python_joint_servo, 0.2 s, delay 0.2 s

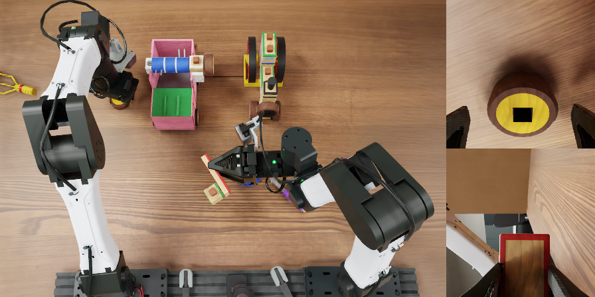R joints 28 110 27 71 -63 78, 240 43 126, -1 99 -10, 3 -10 -99, 31. L joints 4 138 113 -65 0 24, 462 292 31, 1 0 -100, -32 -95 0, 75. Camera 20 23 905, 32 0 -95, -2 -100 -1
right.servo_j([0.497, 1.915, 0.473, 1.239, -1.094, 1.363])
right.gripper.move(0.031)
left.servo_j([0.077, 2.403, 1.971, -1.135, 0.000, 0.418])
left.gripper.move(0.075)

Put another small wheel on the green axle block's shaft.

right.servo_j([0.497, 1.915, 0.475, 1.239, -1.094, 1.363])
right.gripper.move(0.000)
left.servo_j([0.075, 2.421, 1.950, -1.102, -0.001, 0.436])
left.gripper.move(0.076)
